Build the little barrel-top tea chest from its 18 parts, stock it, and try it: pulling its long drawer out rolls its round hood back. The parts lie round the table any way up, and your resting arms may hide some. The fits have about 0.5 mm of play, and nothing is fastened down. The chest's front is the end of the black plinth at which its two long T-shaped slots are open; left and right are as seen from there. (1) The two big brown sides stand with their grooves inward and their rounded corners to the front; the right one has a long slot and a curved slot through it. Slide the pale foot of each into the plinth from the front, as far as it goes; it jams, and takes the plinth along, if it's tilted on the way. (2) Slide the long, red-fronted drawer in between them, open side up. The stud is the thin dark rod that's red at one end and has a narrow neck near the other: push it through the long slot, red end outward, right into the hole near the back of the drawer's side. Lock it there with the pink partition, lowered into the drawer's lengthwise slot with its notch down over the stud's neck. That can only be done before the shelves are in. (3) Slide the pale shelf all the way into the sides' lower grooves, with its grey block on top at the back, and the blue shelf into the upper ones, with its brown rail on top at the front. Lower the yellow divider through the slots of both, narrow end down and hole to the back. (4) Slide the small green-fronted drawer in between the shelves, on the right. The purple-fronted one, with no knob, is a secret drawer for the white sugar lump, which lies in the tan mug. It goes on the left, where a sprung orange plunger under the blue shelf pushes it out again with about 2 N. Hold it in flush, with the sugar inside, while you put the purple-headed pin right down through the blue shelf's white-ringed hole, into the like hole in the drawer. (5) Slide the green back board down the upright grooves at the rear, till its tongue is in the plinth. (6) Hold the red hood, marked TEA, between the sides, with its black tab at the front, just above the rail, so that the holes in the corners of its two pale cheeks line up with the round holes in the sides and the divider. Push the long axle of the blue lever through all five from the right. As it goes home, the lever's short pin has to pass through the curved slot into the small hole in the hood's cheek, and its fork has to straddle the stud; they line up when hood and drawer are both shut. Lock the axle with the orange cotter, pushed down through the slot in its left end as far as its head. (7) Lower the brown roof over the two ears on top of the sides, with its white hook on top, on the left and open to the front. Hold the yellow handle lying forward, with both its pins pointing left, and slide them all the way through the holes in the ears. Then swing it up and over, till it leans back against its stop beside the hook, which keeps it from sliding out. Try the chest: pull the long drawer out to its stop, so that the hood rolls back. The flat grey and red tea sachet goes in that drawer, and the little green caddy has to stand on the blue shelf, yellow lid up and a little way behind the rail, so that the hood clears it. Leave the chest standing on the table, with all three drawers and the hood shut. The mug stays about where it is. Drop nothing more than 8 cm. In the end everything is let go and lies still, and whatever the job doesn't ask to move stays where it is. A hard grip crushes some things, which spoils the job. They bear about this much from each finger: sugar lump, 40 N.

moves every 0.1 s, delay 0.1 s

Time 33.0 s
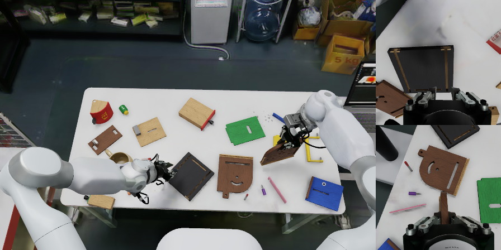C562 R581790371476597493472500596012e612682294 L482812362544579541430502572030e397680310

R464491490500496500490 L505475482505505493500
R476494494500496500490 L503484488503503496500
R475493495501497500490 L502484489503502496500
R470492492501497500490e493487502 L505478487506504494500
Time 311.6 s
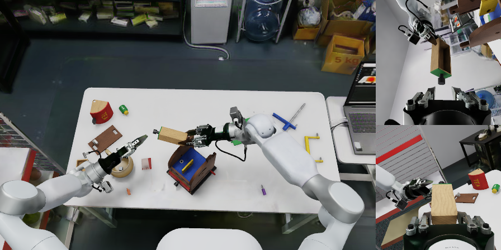C562 R487772377407536503519543588048e602728298 L456770379580482557498594533033e378706295

R501501507
R501501504
hold
hold
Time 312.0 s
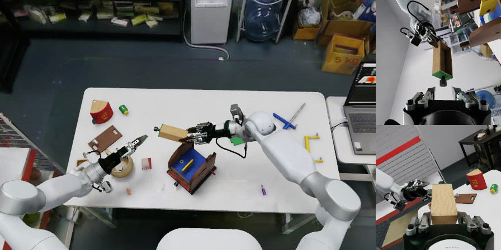C562 R487772379406535502519544588048e601728299 L456770379580482557498594533033e379706296

hold
L508499506
L515497511
L513496508
L510496507
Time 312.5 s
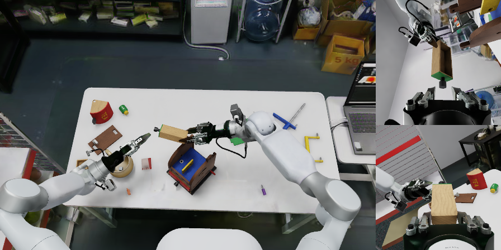C562 R487773379407536502519544588048e601728299 L460770381580482556498594533033e380706297

L509497508501499500500
L511495508
L508497506
L507498505
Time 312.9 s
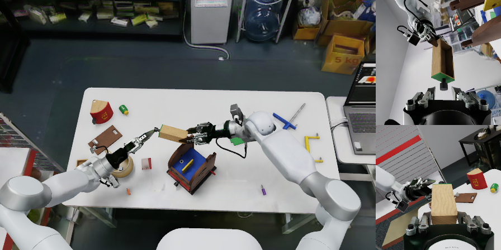C562 R487773379407536502519544588048e601728299 L464769384580481557498594533033e381706299

L507497505
L505497505
L505497505
L506498505501500500500
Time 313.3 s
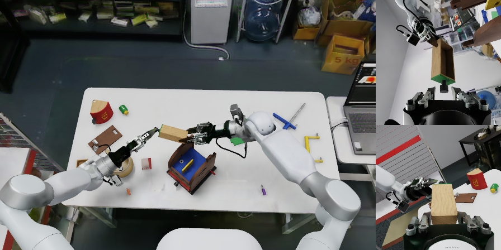C562 R487773379407536502519544588048e601728299 L466768385580481557498594533033e382706300

L505498505
L502499503
hold
L500501501500500500467
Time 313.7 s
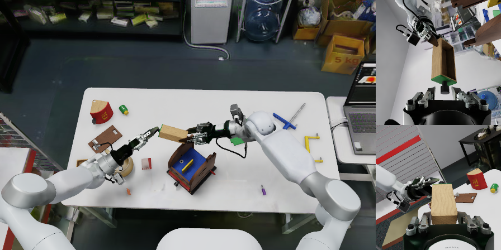C562 R487773379407536502519544588048e601728299 L467768386580481557498594534033e383706301

L500501501500500500467
L500500500500500500479
L500499500501500500485
L500499500501500500485
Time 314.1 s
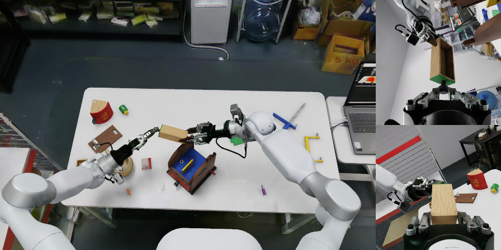C562 R487772379407536502518544588048e601728299 L467768387580481557498594534017e383706301

L500499500500500500485
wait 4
R500500500500500501515
R500500500500500500515
R500501500500500500512
hold
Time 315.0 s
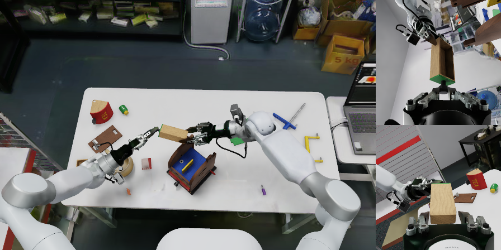C562 R487773379407536502519544588060e601728299 L467768387580481557498594534017e383706301

hold
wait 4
R509496500
R517494500
R520493502
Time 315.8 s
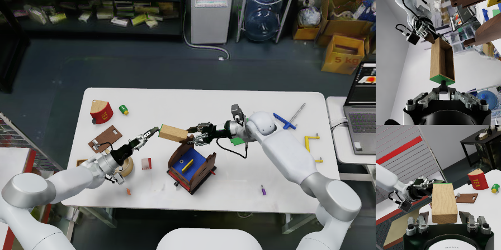C562 R489772378406535501518544588061e601728299 L467768387580481557498594534017e383706301

R511495502
R508495501
R509495501
R511495502
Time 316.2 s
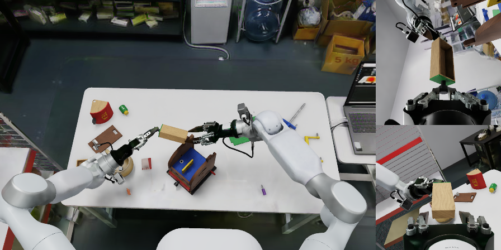C562 R493770378406535502518544588061e604726297 L467768387580481557498594534017e383706301

R509495502
R509496502
R509496502
R509496502
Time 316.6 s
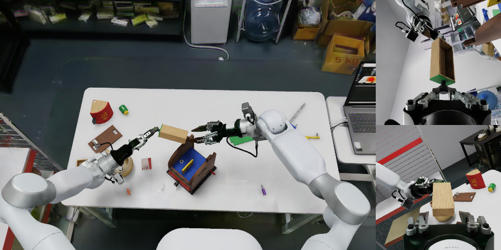C562 R497769378406535501518544588061e605725297 L467768387580481557498594534017e383706301

R507496502
R504497502e502493502
R502498501e501493502
R502500501
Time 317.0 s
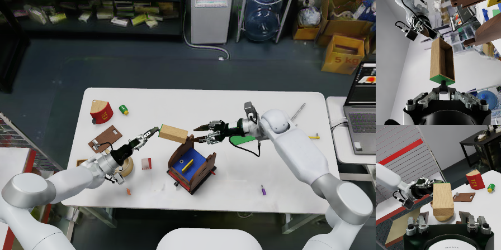C562 R498768378406535502518544588061e606724296 L467768387580481557498594534017e383706301

hold
hold
hold
hold
hold
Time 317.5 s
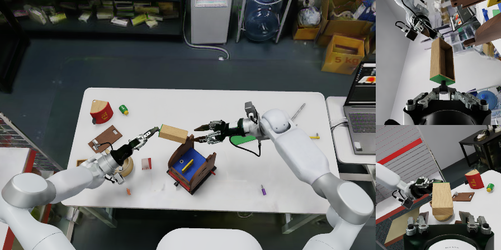C562 R499768378406535502518544588061e607723296 L467768387580481557498594534017e383706301

hold
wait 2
R502503486503502499500 L496503492495499498490
R505505471506504497500 L492505485490498497490
R505505462506503497500 L491506482488498496490
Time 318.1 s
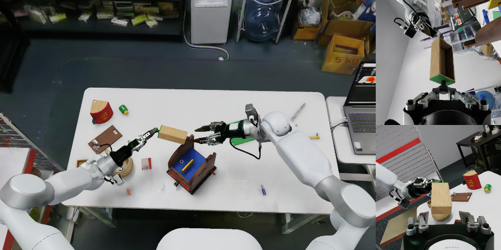C562 R501770374408538508524539589061e612722291 L465769384579484559499596528017e381705298

R503503461507502498500 L493503482488498495490
R503504461508503497500 L493504482488498495490
R505506462508504497500 L493504482488498496490
R504506461508503497500 L493504483488498496490e491488489
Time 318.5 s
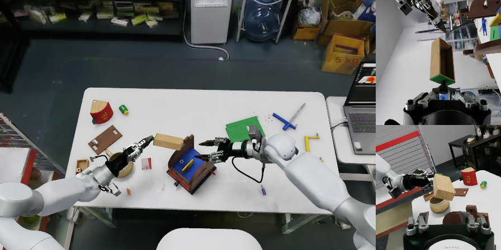C562 R503772361410541518531527591061e623721276 L461772377576490564504599510017e375702292

R505509461508504496500 L492503483488498495490e492488489
R504509462508504497500e516498464 L493505482489499496490
R504513461508504497500e514498464 L493505482489498496490
R505514464508505496500 L493505483488498495490
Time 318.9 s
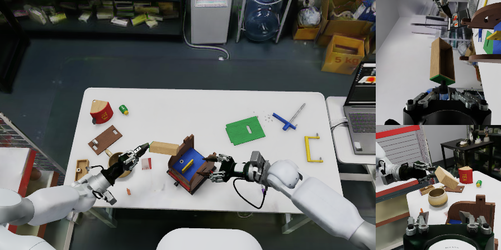C562 R505776347415543530539513591061e630718261 L457774370574497567510599493017e371698286

R505514466508504496500 L494504484488498495490
R505518467508504496500 L493504484488497496490
R507523468509505496500 L494504482487498495490
R506521471507504496500 L495503484489498496490
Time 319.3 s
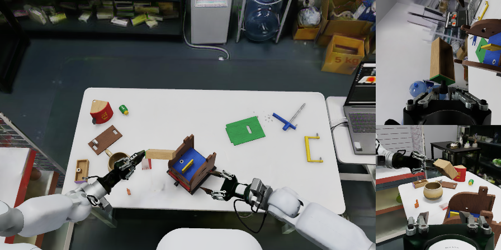C562 R509782336421543544547496588061e633715251 L454777363572506569516595475017e367695279

R506525474507505496500 L495504485489498496490
R508528478510506496500 L495504484487498495490
R506528477506504497500 L495504486489498496490
R507530482506504496500 L497503487490498496490
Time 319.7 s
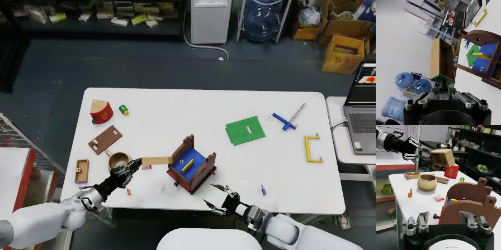C562 R512792328427542555553483583061e634715246 L451780357570514570522589460017e363693270

R508532488509506496500 L497505486488498495490
R507534486506505497500 L497504486489498495490
R507536488506504496500 L497503487489498496490
R508537493508505495500e492528497 L498504487488498496490
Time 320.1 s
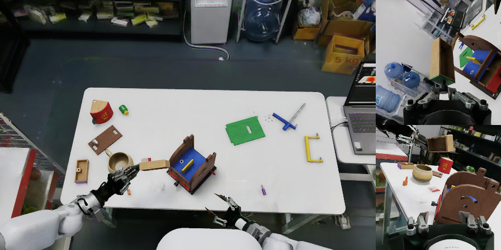C562 R515803325435537566558468575061e632722246 L449783351569523568528579445017e360693261

R508538492507505496500e490531495 L498503489490497495490
R509537495508506496500 L499504489490498495490
R509538498509506496500 L500506488488498496490
R508539496507505496500 L500504490489498496490
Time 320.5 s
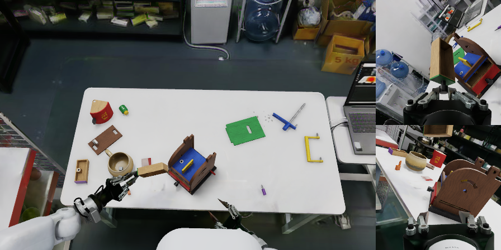C562 R519815324442532575561456566061e629731245 L448786347568530566533568435017e358694253

R505525495503502497500 L501504488487497494490
R501510496 L501507486484497494490
L502508486484497494490
L503506489485496493490
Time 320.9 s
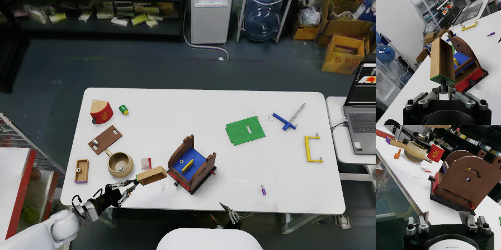C562 R520823323445531578561452562061e626738245 L448791339568541560541546422017e357699240

L505507490484497493490
L506509489483497494490
L507511489483498495490e500497507
L509511488483498494490
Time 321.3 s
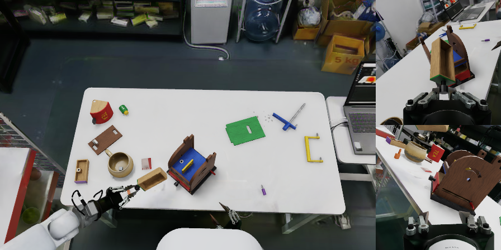C562 R520823323445531578561452562061e626738245 L450795335569550552549521415017e357699240

L509512490483498494490
L509514490483498494490
L510516489483498495490
L511518488482498495490
